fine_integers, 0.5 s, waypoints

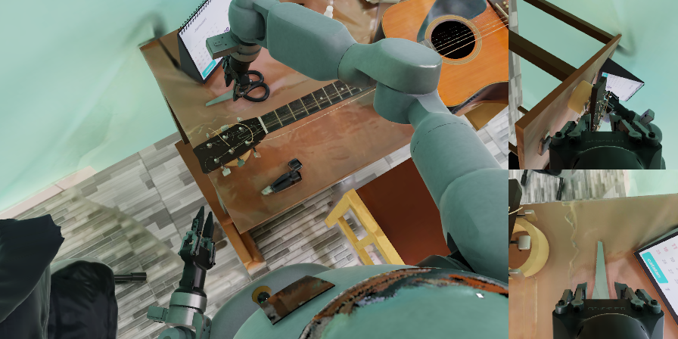R 594 -185 20, 3 21 -98, 99 -11 0, 44. L 331 30 94, 77 -61 -17, 43 30 85, 31. Camera 99 43 1111, 25 -15 -96, -51 -86 0
59402,-18495,2011,-22330,-19964,-2404,4375,33123,3028,9367,13282,11439,2781,3065

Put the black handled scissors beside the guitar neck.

59438,-18252,916,-22312,-19959,-2400,4274,33123,3028,9367,13274,11443,2786,3089
